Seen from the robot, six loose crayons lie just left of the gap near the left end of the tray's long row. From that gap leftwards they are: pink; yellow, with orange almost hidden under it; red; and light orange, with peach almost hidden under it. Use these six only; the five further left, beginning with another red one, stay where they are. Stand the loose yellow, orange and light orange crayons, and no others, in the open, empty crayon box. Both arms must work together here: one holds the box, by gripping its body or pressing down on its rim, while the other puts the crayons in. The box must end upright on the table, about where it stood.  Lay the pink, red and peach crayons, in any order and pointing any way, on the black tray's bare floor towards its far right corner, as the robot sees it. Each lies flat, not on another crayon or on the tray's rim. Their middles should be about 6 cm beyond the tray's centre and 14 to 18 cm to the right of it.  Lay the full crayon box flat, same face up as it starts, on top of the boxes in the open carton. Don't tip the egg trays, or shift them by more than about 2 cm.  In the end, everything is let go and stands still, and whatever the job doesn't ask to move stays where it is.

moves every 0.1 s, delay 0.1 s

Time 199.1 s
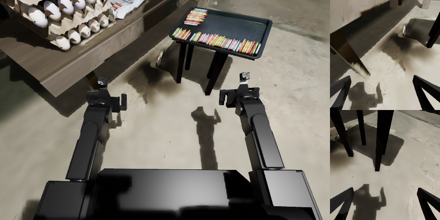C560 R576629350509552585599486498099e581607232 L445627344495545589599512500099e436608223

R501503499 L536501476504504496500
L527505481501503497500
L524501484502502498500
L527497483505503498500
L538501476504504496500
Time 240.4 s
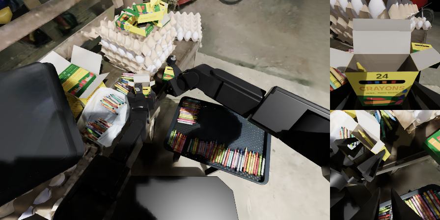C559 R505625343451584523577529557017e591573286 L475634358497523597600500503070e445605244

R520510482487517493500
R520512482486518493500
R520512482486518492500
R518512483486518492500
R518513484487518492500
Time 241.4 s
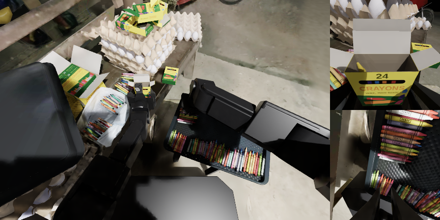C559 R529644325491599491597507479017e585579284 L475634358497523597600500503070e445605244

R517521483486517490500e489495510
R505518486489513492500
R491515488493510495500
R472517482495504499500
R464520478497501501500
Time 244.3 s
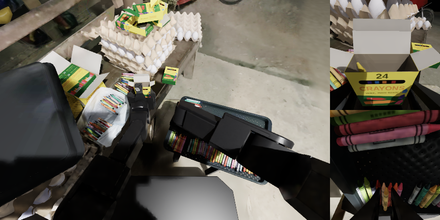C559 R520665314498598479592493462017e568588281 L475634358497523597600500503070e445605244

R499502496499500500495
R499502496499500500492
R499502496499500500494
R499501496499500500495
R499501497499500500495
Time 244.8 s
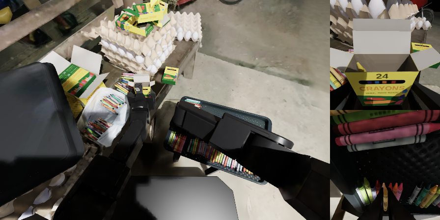C559 R520665314498598479592493462006e567588280 L475634358497523597600500503070e445605244

R499501497499500501495
R499501497499500500495
R500501497499500500505
R500501497
R500501497
R500501497
R500501497
R500501498
R500501498
R500501497
R501499499
R501497501500500500500
R503493505501501500500
R505489510502501500500
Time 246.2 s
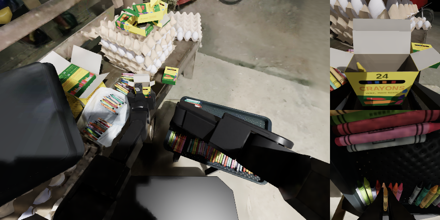C559 R520665313498597478592493461006e568587281 L475634358497523597600500503070e445605244

R508483516504501500500
R508478521506500500500
R513467527510490505500
R520461529513481509500
R517457532517479509500
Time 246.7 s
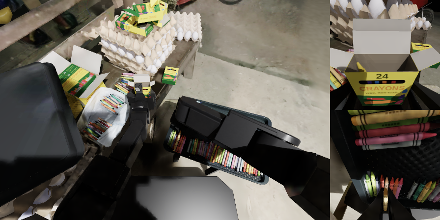C559 R523655320491599486597505475006e575584282 L475634358497523597600500503070e445605244

R503456533518480510500
R487452535519479511500
R484450536519479511500
R488451537520480510500
R495453538519482510500
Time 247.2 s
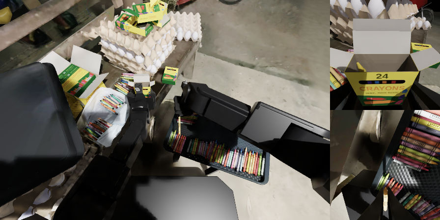C559 R515637333472596507595526517006e587577285 L475634358497523597600500503070e445605244

R493453536518482510500
R491451537518483510500
R491451536519482511500
R493452536518482511500
R497455537517484509500
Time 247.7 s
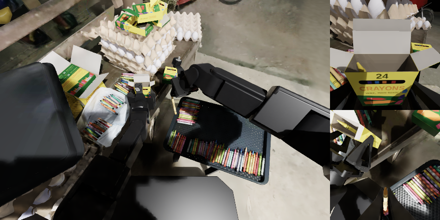C559 R504617346447582518573534559006e591569290 L475634358497523597600500503070e445605244

R499458541517485508500
R497460536517485509500
R494463533516486509500
R485467523516484509500
R480470519517484509500
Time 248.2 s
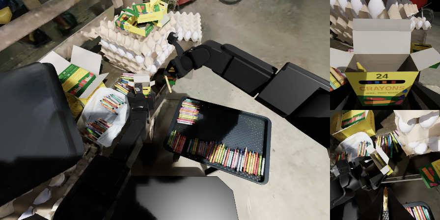C559 R499601356427566519547527584006e590561296 L475634358497523597600500503070e445605244

R469474509517483509500
R467478504516483508500
R467486499515483507500
R467491499514485506500
R472501499511489504500
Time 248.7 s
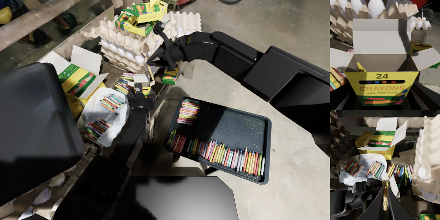C559 R479592355411545508512506599006e579557302 L475634358497523597600500503070e445605244

R475508499509492502500
R487513502505496500500
R495513506502499499500
R500515509502500498500
R500516507502500497500
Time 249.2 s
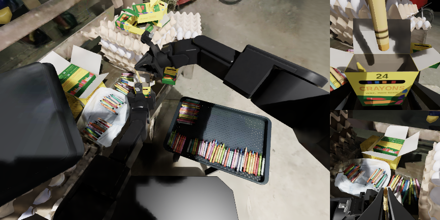C559 R473599354409541505506502600006e571557305 L475634358497523597600500503070e445605244

R500508505502500497500
R501500504502500498500
R502497504
R502497504
R502497503
R502497503
R502497503
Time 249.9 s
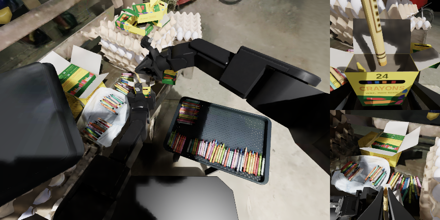C559 R472602355410543505506502600006e568557305 L475634358497523597600500503070e445605244

R502496503
R501497502
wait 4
R503501499
R505504499
R503506498
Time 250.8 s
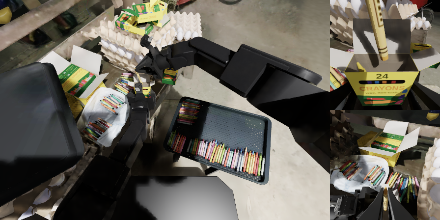C559 R472601355410543505506500600006e568556306 L475634358497523597600500503070e445605244

R503509499
R503510500
R503511500
R503513500
R502513499
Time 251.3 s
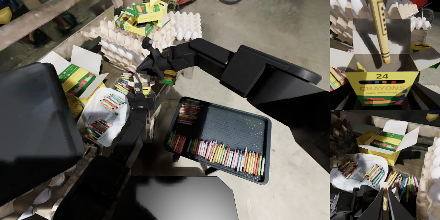C559 R474603356410543506506498600006e568556306 L475634358497523597600500503070e445605244

R501514498
R499513496
R497517496
R497520496
R498524497
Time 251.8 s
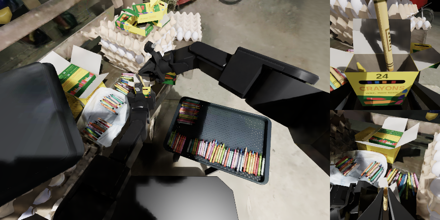C559 R474609357410543506506498600006e565557306 L475634358497523597600500503070e445605244

R499526497
R499524498
R499521497
R499513497
R499509497
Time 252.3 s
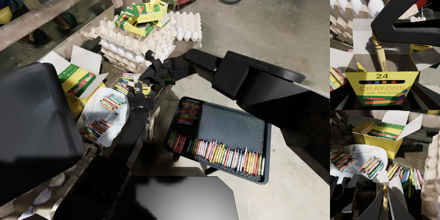C559 R474616357410543506506499600006e561557306 L475634358497523597600500503070e445605244

R498505497
R498504496
R497503496
R497503496
R497502496
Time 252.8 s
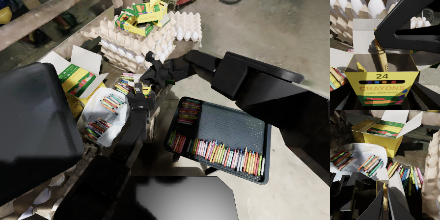C559 R474617357410543506506499600006e560557306 L475634358497523597600500503070e445605244

R498502498
hold
hold
hold
R500499500500500500514
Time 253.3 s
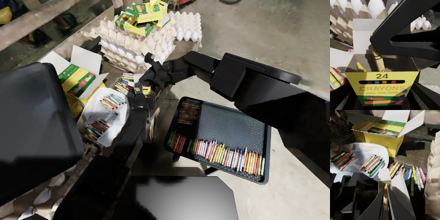C559 R473617356410543506506500600008e560558306 L475634358497523597600500503070e445605244

R500499500500500500510
R500499500500500500506
hold
hold
hold
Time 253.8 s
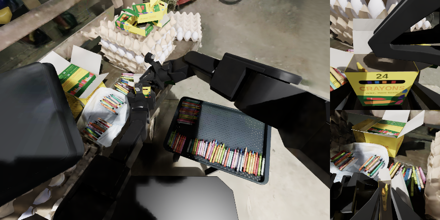C559 R473617356410543506506500600016e562558305 L475634358497523597600500503070e445605244

R511493500
R521487500499501500500
R534481497493508500500
R545481497488515498500
R545485488487517498500
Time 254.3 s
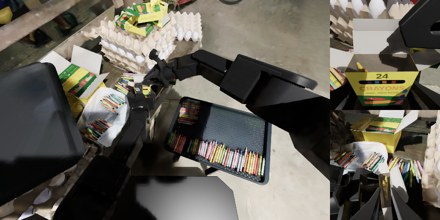C559 R487615356415551513523514596016e575562300 L475634358497523597600500503070e445605244

R538485483486517498500
R529490476486515499500
R527497476487515498500
R525509473486516498500
R525514471486517497500
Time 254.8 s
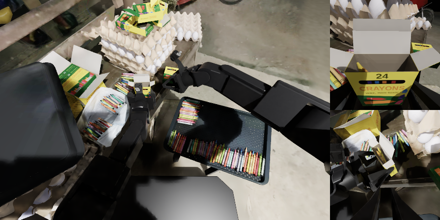C559 R503620346426563524555536576016e595572285 L475634358497523597600500503070e445605244

R524517470485517497500
R523515471485517498500
R524515474485518497500
R525516474485518497500
R525517474485517497500
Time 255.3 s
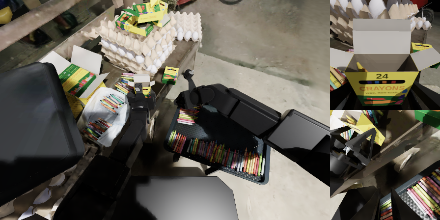C559 R514631334439575526577547543016e601580272 L475634358497523597600500503070e445605244

R526518474484518496500
R526518475485518496500
R525517476485518497500
R526519475484518496500
R527519477485519495500
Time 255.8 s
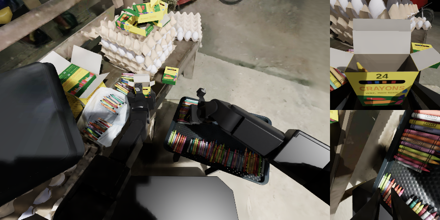C559 R528646320457588518589545495016e602586261 L475634358497523597600500503070e445605244

R523519476485518496500
R518519476486517497500
R504518478490512498500
R488518479493508500500
R471517480496504502500
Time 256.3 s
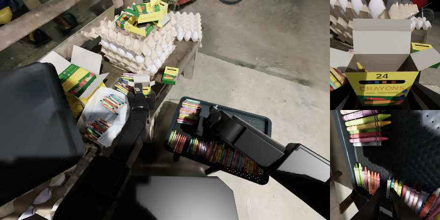C559 R531656308465593510587537468016e599591254 L475634358497523597600500503070e445605244

R468518481498502501500
R476518485
R484517490
R496512494
R502506497
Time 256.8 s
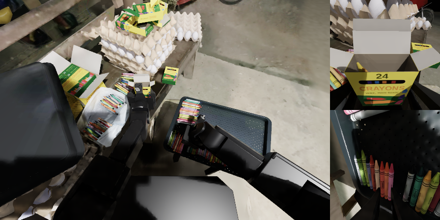C559 R522663303463593509586537466016e592596252 L475634358497523597600500503070e445605244

R502501500
R502501501
R502501500
R502501501
hold
hold
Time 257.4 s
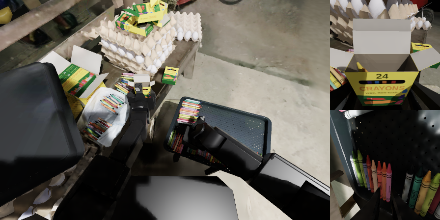C559 R523663304464593510586537466016e591596251 L475634358497523597600500503070e445605244

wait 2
R499503499
R499506498
R499506496
R500506496
R500506498
R500505499
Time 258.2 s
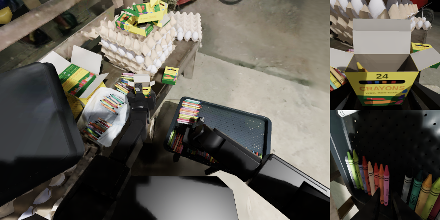C559 R523666303464593510587537466016e591597251 L475634358497523597600500503070e445605244

R500504499
R501502498
R501501498
R502501497
R503501497
R504502497499501500495
R504503497499501500495
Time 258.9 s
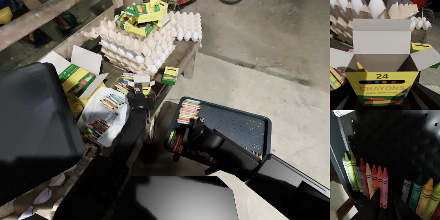C559 R522667303464593510587537467014e590597251 L475634358497523597600500503070e445605244

R504503496499501500494
R505503496498501500495
R505504495498501499495
R505504496498501499495
R505503496498501499495
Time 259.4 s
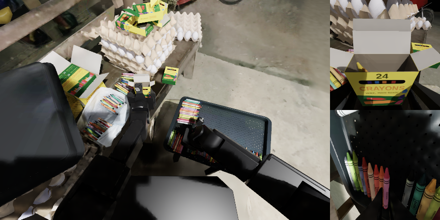C559 R522666303463592510586538467008e590597251 L475634358497523597600500503070e445605244

R505503496498501499495
R505503496498501499506
R505503497
R505503497
R505503497
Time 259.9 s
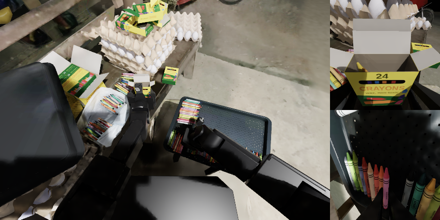C559 R522666303463593510586538467008e590597251 L475634358497523597600500503070e445605244

R506502499
R507499500500501499500
R508496505
R509492508501502499500
R509485514503502500500
R510480518504502500500
R528470524501501498500
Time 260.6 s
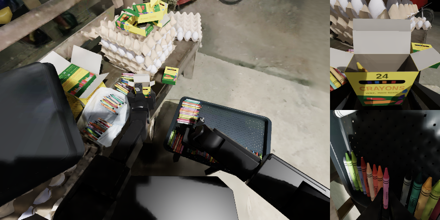C559 R524665304465593510586537465008e593595252 L475634358497523597600500503070e445605244

R542462528497499497500
R557467528499500495500
R558477519500500494500
R556486505497500494500
R557487505497501494500
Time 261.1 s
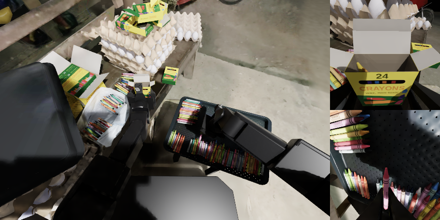C559 R548655311473596503589526464008e606585257 L475634358497523597600500503070e445605244

R558485510499501494500
R559485510499501494500
R561487508498501493500
R563488508498501493500
R565490507497502492500
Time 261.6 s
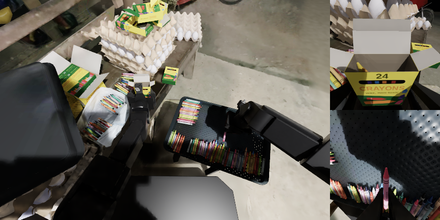C559 R574650314483599501592516465008e618574256 L475634358497523597600500503070e445605244

R565490506497503492500
R559493506498502493500
R555495505498502494500
R547501502498502496500
R541504502499502498500
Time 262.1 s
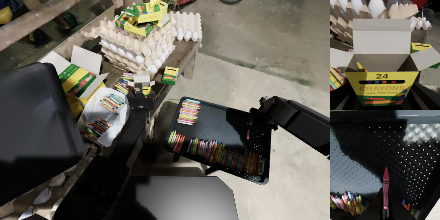C559 R598650316492600497593506464008e626566256 L475634358497523597600500503070e445605244

R531506501
R524505501500503499500
R515504500
R510505499
R507506500
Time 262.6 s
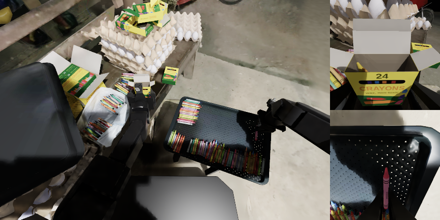C559 R607654316494600497593504464008e626565256 L475634358497523597600500503070e445605244

R506507499
R504504499
hold
R496500500
R496499500
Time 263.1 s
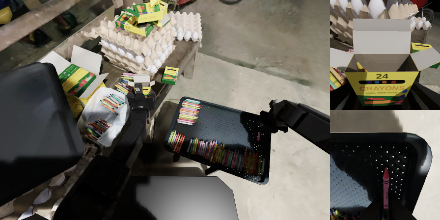C559 R609656316495600496593504463008e626565256 L475634358497523597600500503070e445605244

R497499500
R498499500
R498500499
hold
hold
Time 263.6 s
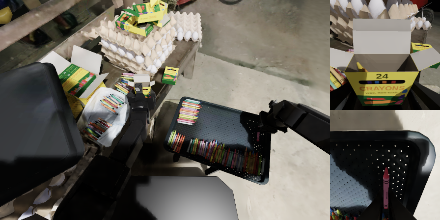C559 R609656315494600496593504462008e626565256 L475634358497523597600500503070e445605244

R499499501500500500514
R499498501500500500506
R499498501
R500498501
R500499501
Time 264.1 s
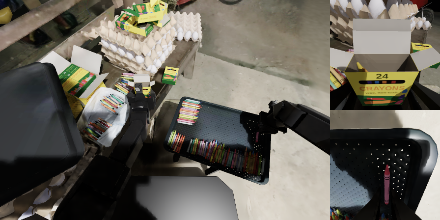C559 R609656315494600496593504462014e626565255 L475634358497523597600500503070e445605244

R501499501
hold
R494487500
R489475499
R468478500503498504500
R459487499505498505500
R448497496504498507500
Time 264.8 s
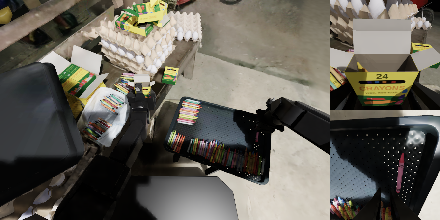C559 R599650315491600498592507461014e625566255 L475634358497523597600500503070e445605244

R440502493503498508500
R431503496503498509500
R433502496503498509500
R438501497503498508500
R439502495503499508500
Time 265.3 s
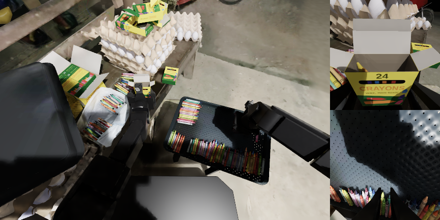C559 R571652313480598502591519462014e618576255 L475634358497523597600500503070e445605244

R439502495504499508500
R438502494503499508500
R440502494503499507500
R441502496503499507500
R447507490502499505500
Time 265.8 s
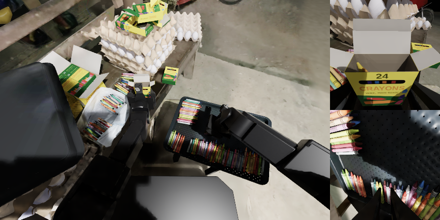C559 R541654311468594507587532463014e604587255 L475634358497523597600500503070e445605244

R453511486502499503500
R461517481
R464520478
R476522481
R486523485
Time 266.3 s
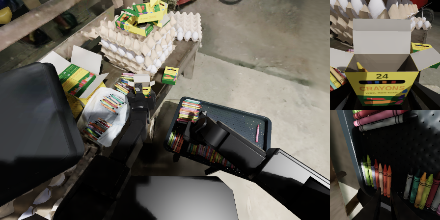C559 R520660305463592510586538465014e591595253 L475634358497523597600500503070e445605244

R500516493
R504509496
R504504499
R504504499
R504504499
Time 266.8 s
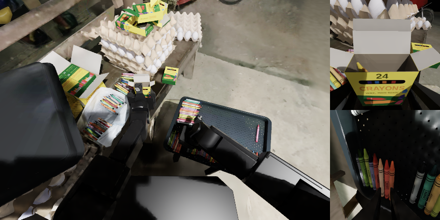C559 R520663304464593509586537464014e589597252 L475634358497523597600500503070e445605244

R502503498
R502501499
hold
hold
R501504499
R500507499
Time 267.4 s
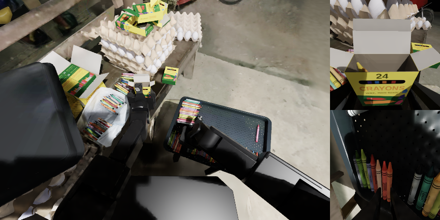C559 R520664304465593509586536465014e589597252 L475634358497523597600500503070e445605244

R500506499
R498504499
R498504501
R498504500
R499503500
